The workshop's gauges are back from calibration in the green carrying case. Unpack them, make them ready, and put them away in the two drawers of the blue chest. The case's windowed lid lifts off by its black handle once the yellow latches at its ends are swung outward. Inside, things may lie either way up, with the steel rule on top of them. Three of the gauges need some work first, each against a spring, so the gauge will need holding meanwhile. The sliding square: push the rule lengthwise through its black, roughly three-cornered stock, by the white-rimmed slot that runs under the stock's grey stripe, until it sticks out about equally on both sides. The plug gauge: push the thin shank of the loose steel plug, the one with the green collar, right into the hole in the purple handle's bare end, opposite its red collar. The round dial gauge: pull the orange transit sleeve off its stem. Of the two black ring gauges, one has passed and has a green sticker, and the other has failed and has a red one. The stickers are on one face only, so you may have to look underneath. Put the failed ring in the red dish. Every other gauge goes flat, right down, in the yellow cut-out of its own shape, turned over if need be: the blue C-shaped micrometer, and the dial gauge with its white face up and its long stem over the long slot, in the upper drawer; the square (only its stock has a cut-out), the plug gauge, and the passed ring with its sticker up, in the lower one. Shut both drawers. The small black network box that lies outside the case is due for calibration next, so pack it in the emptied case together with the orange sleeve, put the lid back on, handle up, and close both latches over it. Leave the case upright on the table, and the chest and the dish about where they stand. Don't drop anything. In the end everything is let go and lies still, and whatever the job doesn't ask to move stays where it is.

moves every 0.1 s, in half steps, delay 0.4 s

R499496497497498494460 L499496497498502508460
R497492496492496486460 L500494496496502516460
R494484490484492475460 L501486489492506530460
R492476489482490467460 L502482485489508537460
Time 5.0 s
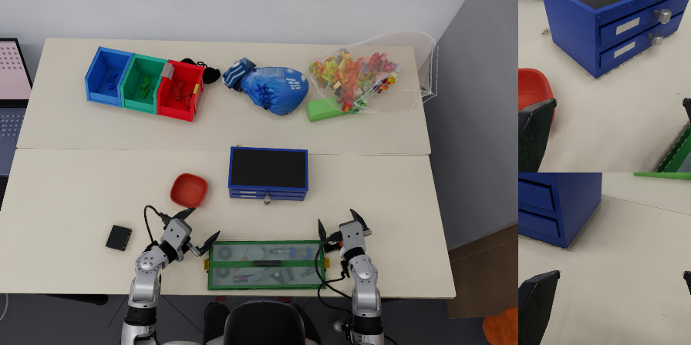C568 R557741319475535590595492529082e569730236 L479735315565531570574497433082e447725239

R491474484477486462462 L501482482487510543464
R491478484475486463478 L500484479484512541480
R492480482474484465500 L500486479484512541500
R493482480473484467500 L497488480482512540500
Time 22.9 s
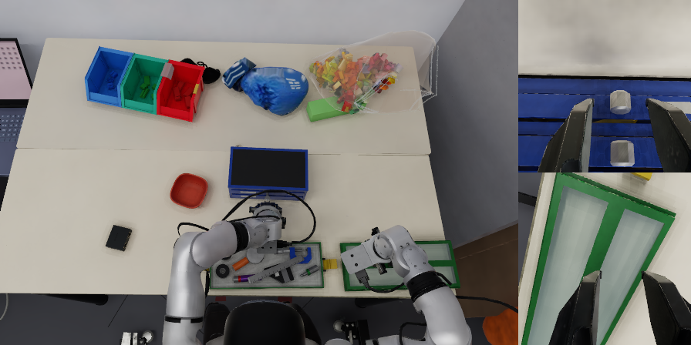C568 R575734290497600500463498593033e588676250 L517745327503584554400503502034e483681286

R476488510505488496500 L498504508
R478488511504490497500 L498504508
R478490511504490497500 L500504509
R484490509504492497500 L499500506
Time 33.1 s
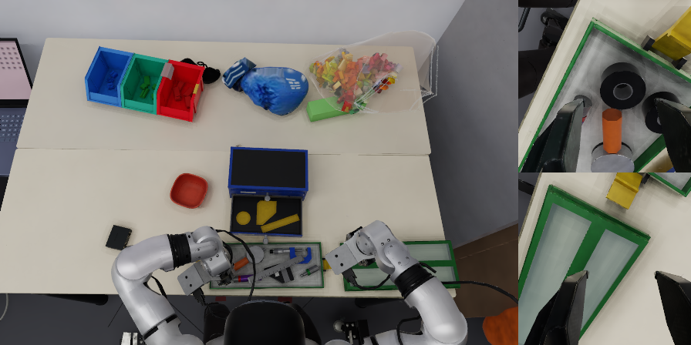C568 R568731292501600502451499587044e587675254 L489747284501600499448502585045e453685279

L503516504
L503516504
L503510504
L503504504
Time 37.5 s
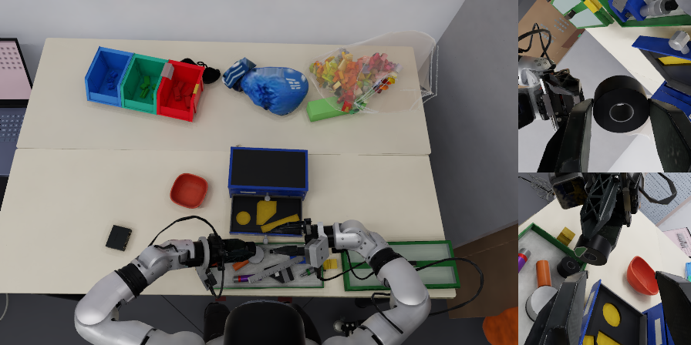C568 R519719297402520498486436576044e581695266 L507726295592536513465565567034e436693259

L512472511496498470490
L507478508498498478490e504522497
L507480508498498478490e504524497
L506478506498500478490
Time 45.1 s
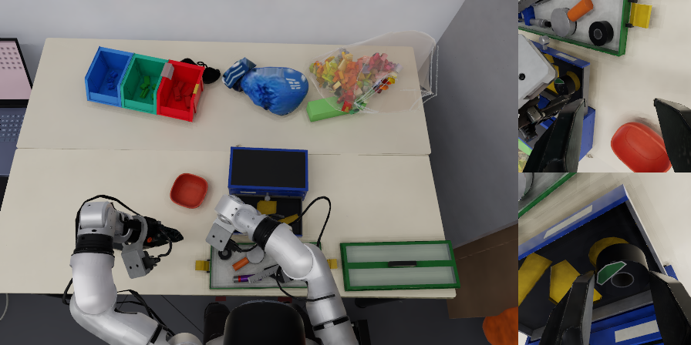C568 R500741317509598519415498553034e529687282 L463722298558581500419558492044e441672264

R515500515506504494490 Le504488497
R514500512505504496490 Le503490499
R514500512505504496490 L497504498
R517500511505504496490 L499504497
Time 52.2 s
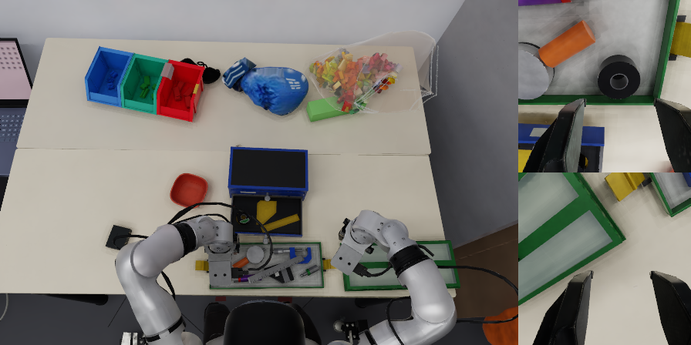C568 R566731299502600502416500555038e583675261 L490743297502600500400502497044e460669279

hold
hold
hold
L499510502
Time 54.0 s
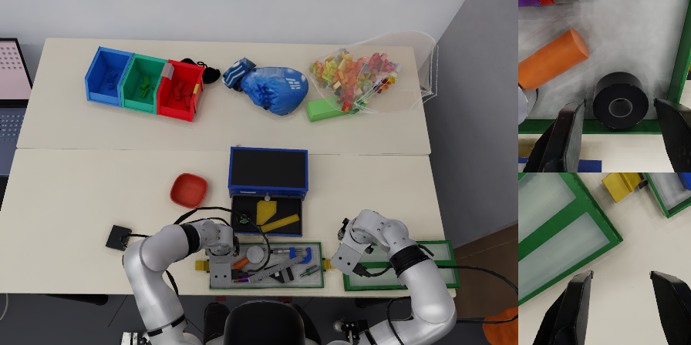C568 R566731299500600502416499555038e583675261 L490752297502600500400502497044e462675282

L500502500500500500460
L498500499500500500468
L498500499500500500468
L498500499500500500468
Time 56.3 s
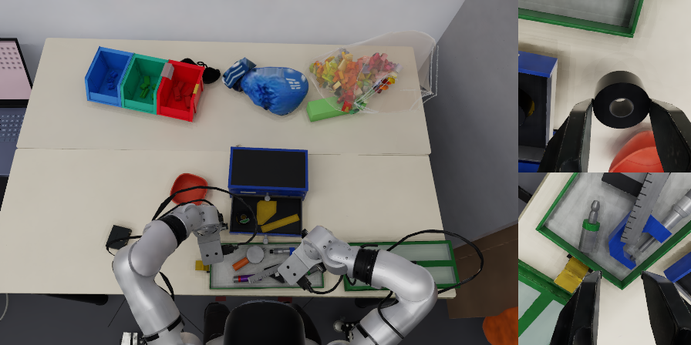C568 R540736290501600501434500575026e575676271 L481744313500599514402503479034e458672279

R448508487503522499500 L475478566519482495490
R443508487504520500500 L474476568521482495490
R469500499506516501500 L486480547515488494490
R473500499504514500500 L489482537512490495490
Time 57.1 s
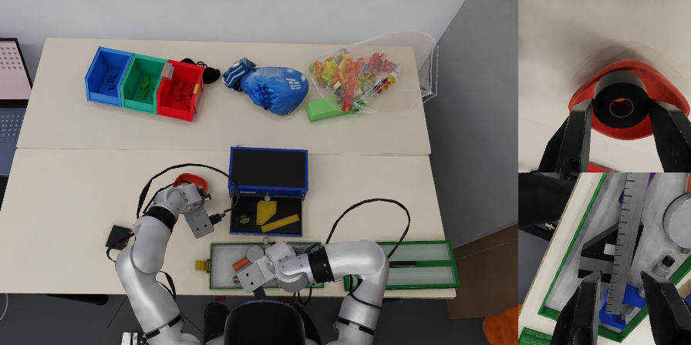C568 R522739284501600501452500588026e558684282 L470741330498595530409511460034e458677280

R482502499504506500500 L495484525510492494490
R482502499504506500500 L496484523508492493490
R481500501502506501500 L495486525508492493490
R484500500e480498503 L495486525507494495490
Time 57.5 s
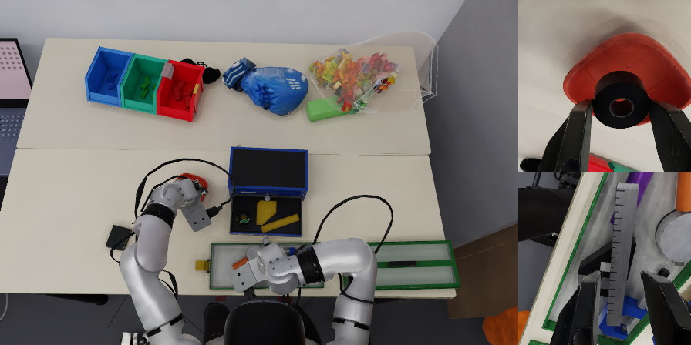C568 R517740282501600501458500591026e553686284 L467741335497594534411513456034e459679281

R488500500 L501486519507496495490
R495500502 L504486514505498496490
R495498504 L504488509505498496490
R495498504 L504488509505498496490
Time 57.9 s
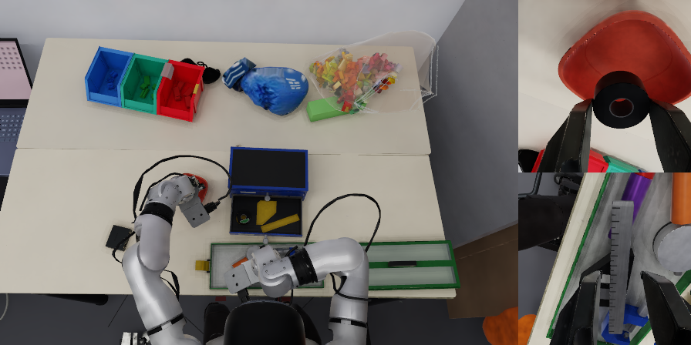C568 R514741282501600501461500592026e550688284 L466740338497593536413515454034e460680282

R497498505 L505488507505498496490
R497498505 L504488509505498496490
R495498504 L505490507
L503492506
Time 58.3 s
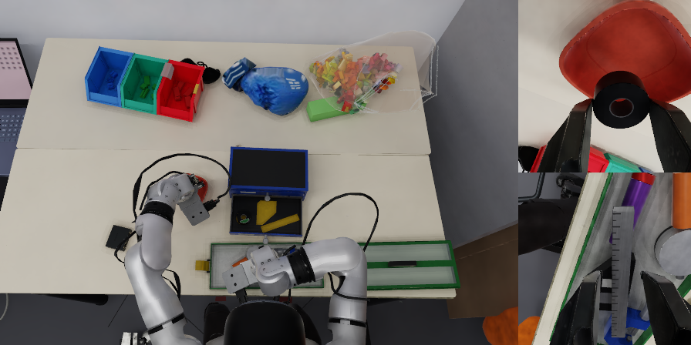C568 R514741281501600500462501592026e549687284 L466740338498593537413516454034e460680282

L503494504
L501496503
hold
hold
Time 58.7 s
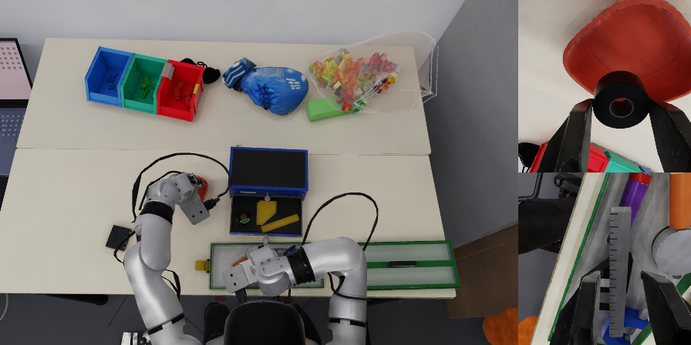C568 R514741281501600501461500592026e549687284 L466739339499593538413518453034e460680282

hold
hold
R498500499 L499510497
R497500498 L495520497
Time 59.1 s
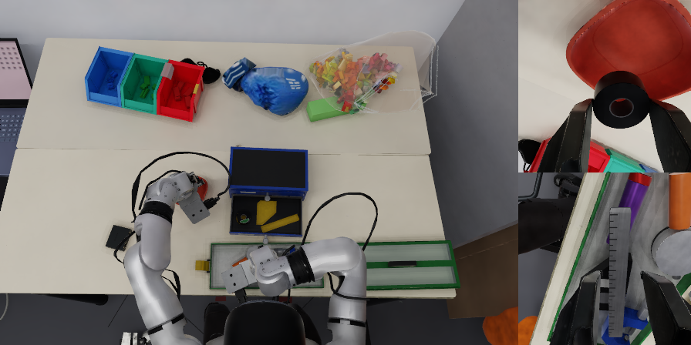C568 R514741281501600501461500592026e549687284 L466738340499592538413518453034e460680282

L490536494
L482550492
L483550493
L489546496
L488532500
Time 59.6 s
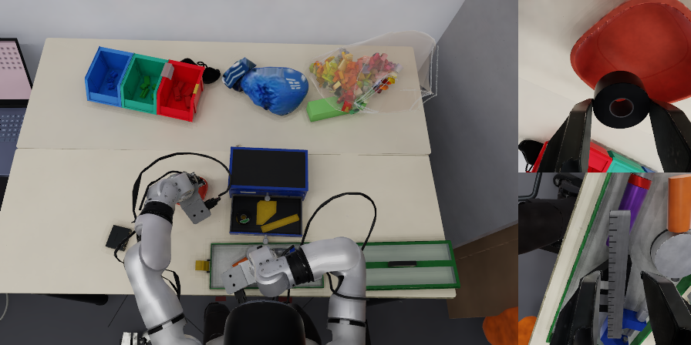C568 R513741281501600501461500592026e549687284 L467740340501592539414520454034e460681282

Re497486501 L488524500
Re497486501 L488514500
R504502493 L489508499
R505504496 L489506499499498506514
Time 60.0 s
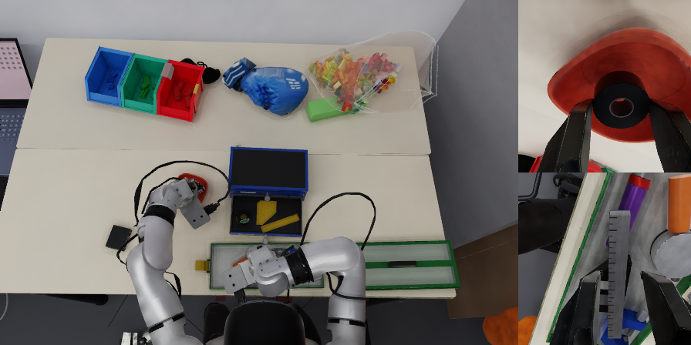C568 R513741281501600501461499592026e548687284 L466748339501592538414520454034e460685283

L489506496499500506509
L489506496500500504507
L490506494
L493504496
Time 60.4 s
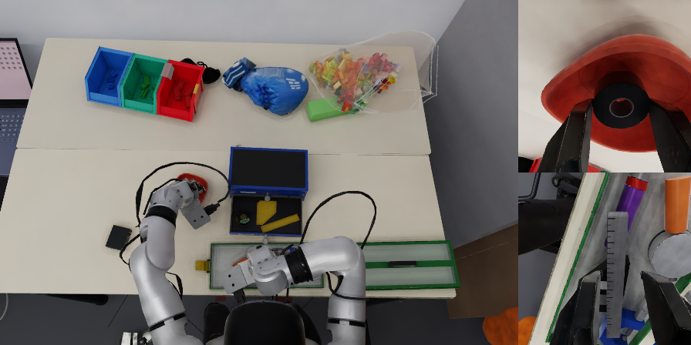C568 R513741281501600501461499592026e548686284 L466749339501592539414520454034e461686283

L497504498
L497500498
hold
L499478497
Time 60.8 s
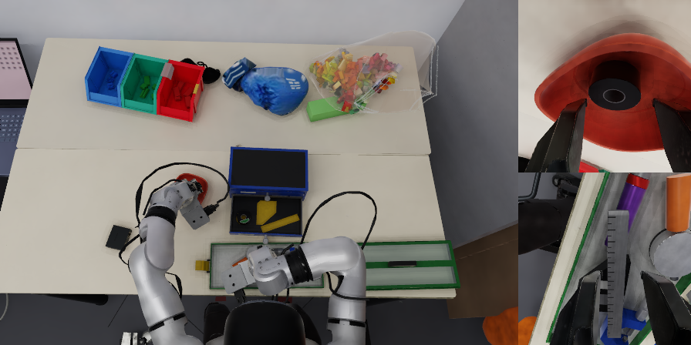C568 R513741281501600501461499592026e548686284 L465749339500592539414519454042e460686283

L501460498
L501454498
L506464497
Re498482499 L507472495
Re497480498 L508474498
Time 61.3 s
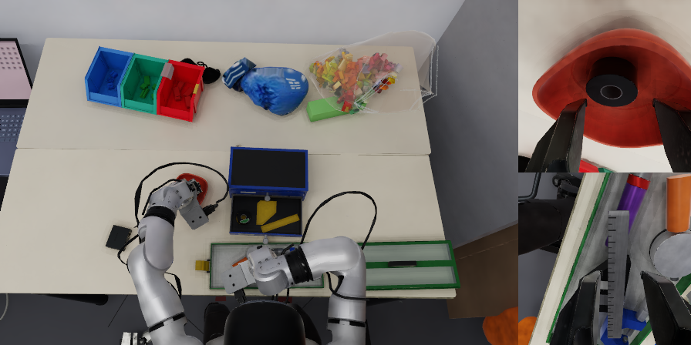C568 R513741281501600502461499592026e548686284 L464746339498592540413518453042e460684282

L510478499
R502502497 L510480499
L509480500
L507480499
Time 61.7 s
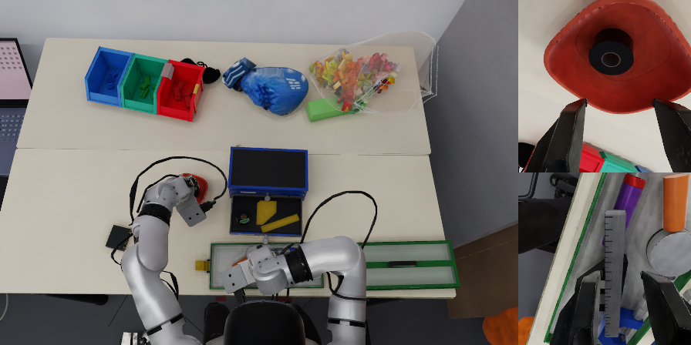C568 R513741282501600503461498592026e548685284 L463741339497592539413517454042e459681282

L509484500
Re497484498 L509488500
Re496484500 L509492500
L508494502
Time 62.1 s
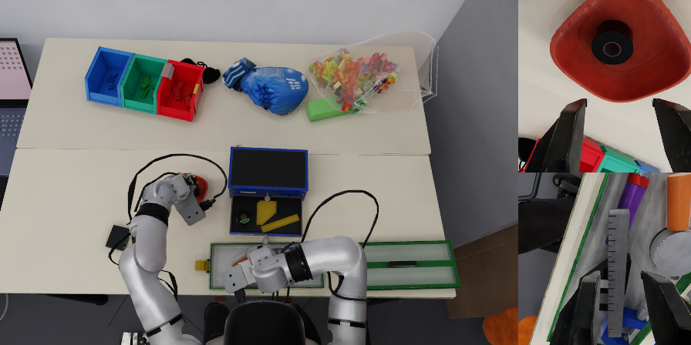C568 R513741282501600501461499592026e548683284 L463738339497592539413517454042e458679281

L508496502
L508496502
L508496502
L506498501
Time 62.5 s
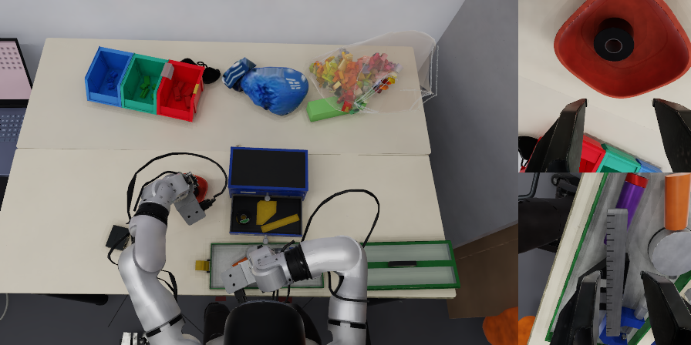C568 R513741282501600502461499592026e548682284 L464737338497592539413517454042e458678281

L504498500
hold
hold
hold
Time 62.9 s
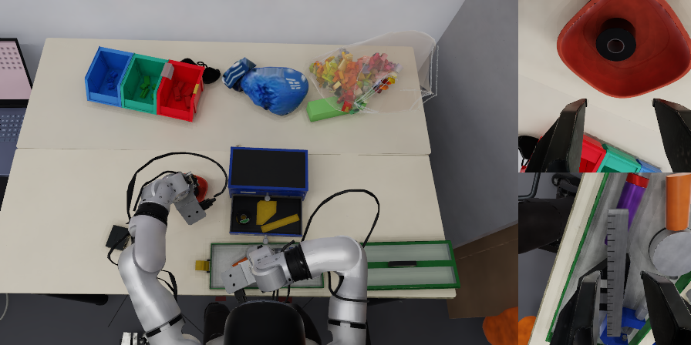C568 R513741282501600502461499592026e548682284 L464736338498592539413518454042e458678281

hold
R502510501
R503520502
R503530499
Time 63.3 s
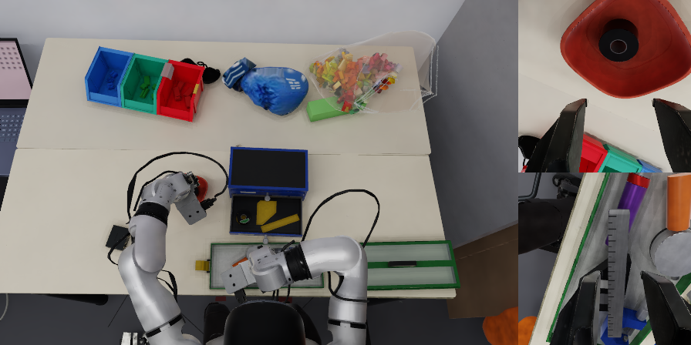C568 R513741282501600502461499592026e548682284 L465736338499592539413518454042e458678281

R503532499
R500530500
R500524500
R498520499e493502501
R498520499e491498500
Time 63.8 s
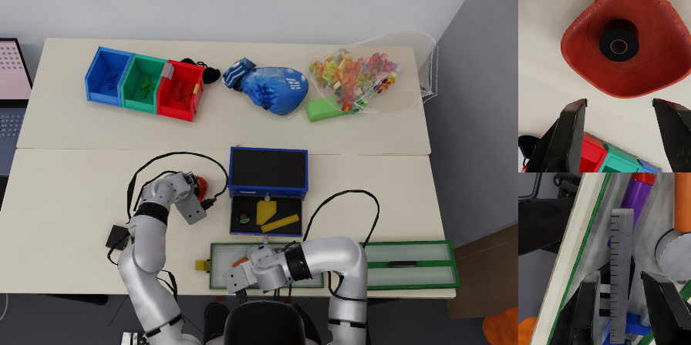C568 R514744281502600501462500592026e548683284 L465736338499592539413518454042e458678281

R498520495
R498520495
R498514495
R498510495
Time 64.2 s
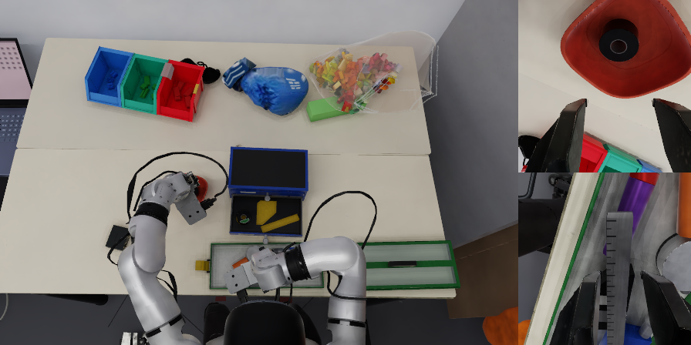C568 R514748282501600503462498592026e548686284 L465736338499592539413518454042e458678281

R498506495
R498504495
R498504495
R498504495500498500474
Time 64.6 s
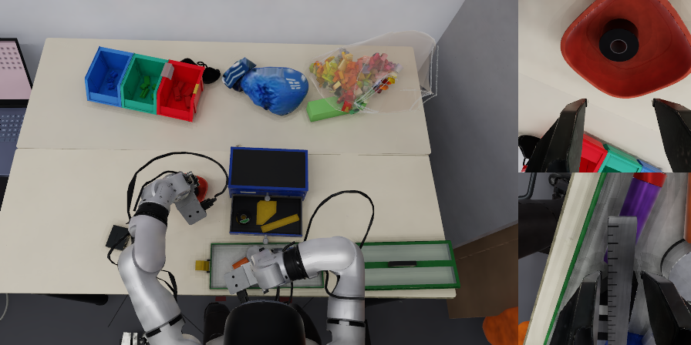C568 R514750282501600502462498592026e547686284 L465736338499592539413518454042e458678281

R500502496500498500474
R499502497500498500485
R499502497500500500485
R501502498500500500485
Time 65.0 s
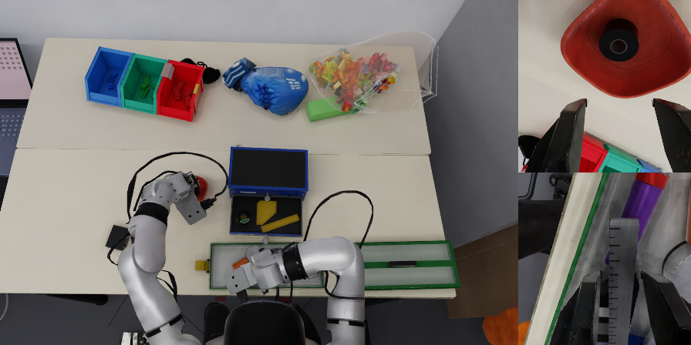C568 R514751282501600502462499592021e547686284 L465736338499592539413518454042e458678281

hold
hold
hold
hold
R500490500 L512500491495496497514
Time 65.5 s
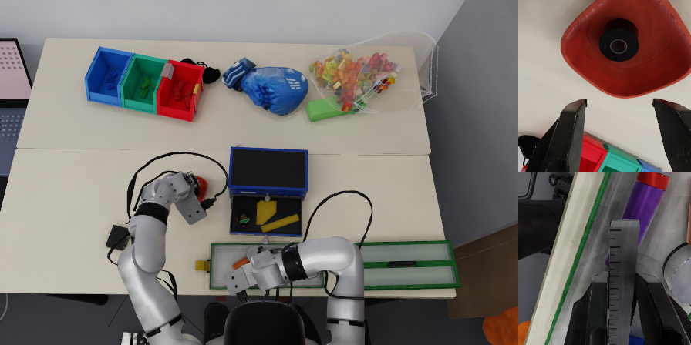C568 R514751282501600502461498592015e547686284 L465736338499592539413518454042e458678281

R500478500 L525500480492494493514
R510462503 L546502462487490486508
R519450506 L560502449485488482500
R519460506 L554504457485490485500
R537470504 L556504456484490484500
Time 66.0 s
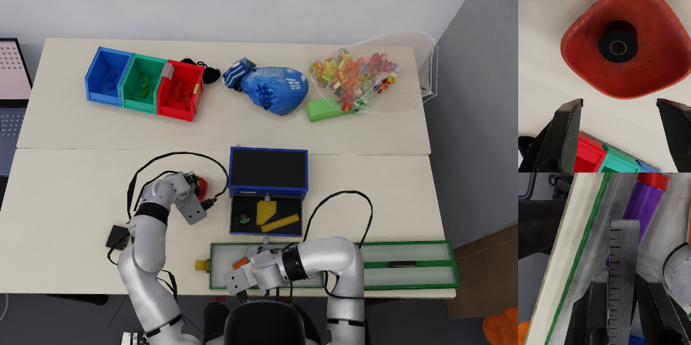C568 R514750282501600502461498592015e548686284 L465736338499593538414518453051e458677281

R555476508 L559504451482488483500
R554480509 L553502458485490485500
R555484508 L555502455485490485500
R561484509 L558502452484488484500
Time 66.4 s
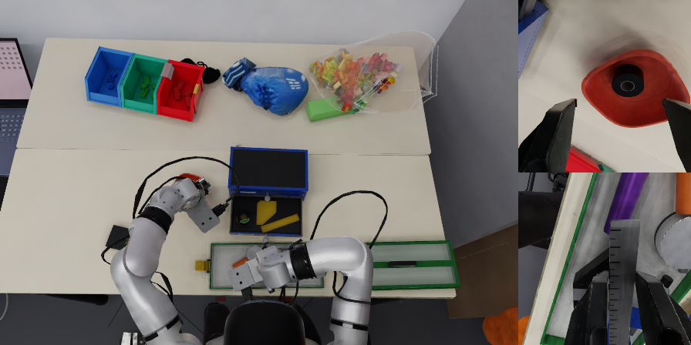C568 R517744283501600502462498592015e552680283 L473736331504595530419521445056e456674279

R557484513 L554500457485490485500
R557486509 L555502455484490487500
R565482511 L559500451483488486500
R559484512 L552500456483490489500
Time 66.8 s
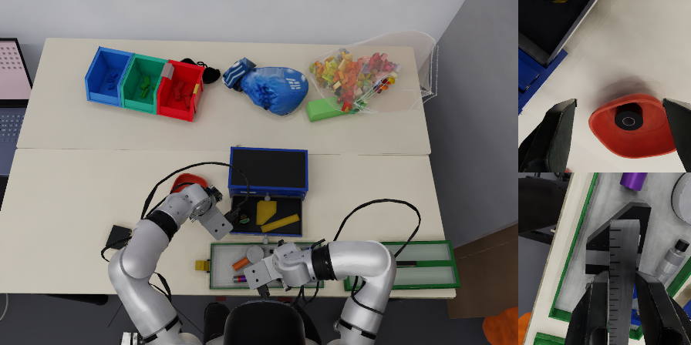C568 R527741284501600501463499593015e561676280 L481736323510597523425522438056e456673278

R557486509 L556500453482490488500e504508505
R566484509 L560502449483490486500e506510506
R559484512 L555500458484492487500
R559486512502496497490 L557498454483490489500
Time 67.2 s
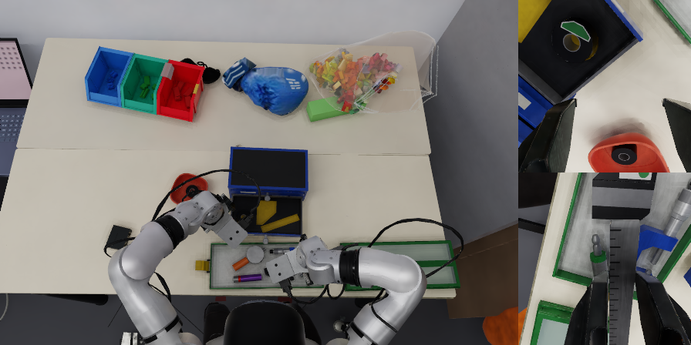C568 R539737287500600502464498593015e571671273 L490736316516598515431522431056e456672278

R566484513 L562500450480488487500
R560484515 L553500454483490489500
R561484513 L555498455484490487500
R568482513 L560500449480490487500
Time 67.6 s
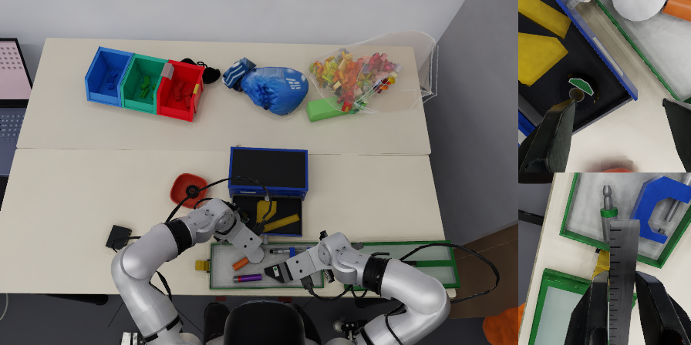C568 R549735287500600501462499593015e579670264 L498736309521598507438519424056e457672279

R561482513 L553498454483492489500
R534490509 L550506455481490489500
R510494506 L547510457483490490500
R503496504 L549512456481490489500
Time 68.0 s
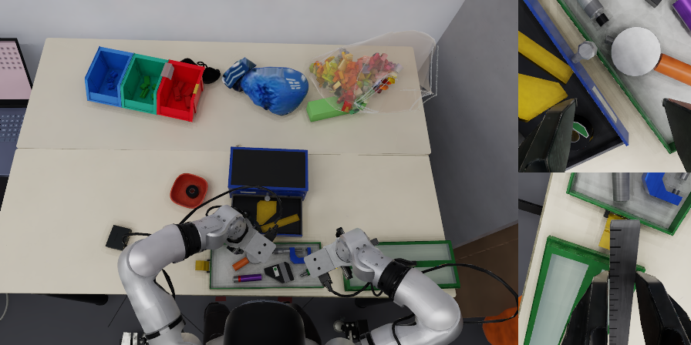C568 R561732289501600502462499593015e583670257 L508736300528596498445514418056e461673281

R503498504 L539514467485492490500
R503498504 L531518474487494491500
R503498504 L525518480490496492500
L522514485491496495500
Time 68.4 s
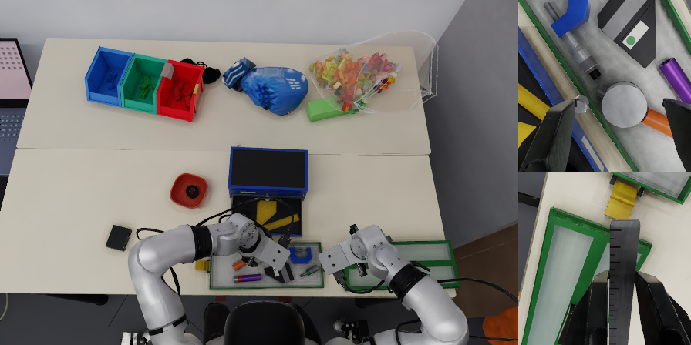C568 R565731290501600502461499592016e585671254 L515738294532594491450509414056e464674282

L518512487493498496500
L516510488494498494500
L516510488494498494500
L517510486494498494500
